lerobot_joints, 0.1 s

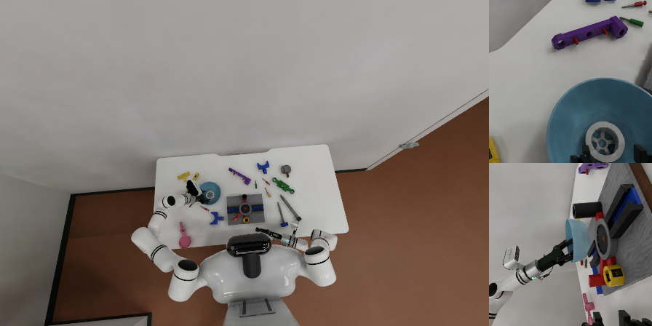R joints 19 110 -56 36 -93 -95 84, 157 -63 92, 41 90 -14, -11 -10 -99, 23. L joints -31 -79 133 58 -107 -45 68, 390 236 67, 25 -44 -86, -87 -49 0, 55. Camera 74 11 1396, 36 -2 -93, -10 -100 -1
{"right_j1.pos": 18.9, "right_j2.pos": 109.6, "right_j3.pos": -56.2, "right_j4.pos": 36.2, "right_j5.pos": -93.0, "right_j6.pos": -94.7, "right_j7.pos": 84.4, "right_grip.pos": 40, "left_j1.pos": -30.9, "left_j2.pos": -79.2, "left_j3.pos": 132.5, "left_j4.pos": 58.3, "left_j5.pos": -106.8, "left_j6.pos": -44.7, "left_j7.pos": 67.7, "left_grip.pos": 94}

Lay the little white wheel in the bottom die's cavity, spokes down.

{"right_j1.pos": 18.9, "right_j2.pos": 109.6, "right_j3.pos": -56.2, "right_j4.pos": 36.2, "right_j5.pos": -93.0, "right_j6.pos": -94.7, "right_j7.pos": 84.4, "right_grip.pos": 40, "left_j1.pos": -32.2, "left_j2.pos": -82.3, "left_j3.pos": 132.5, "left_j4.pos": 54.0, "left_j5.pos": -106.9, "left_j6.pos": -44.6, "left_j7.pos": 69.5, "left_grip.pos": 96}
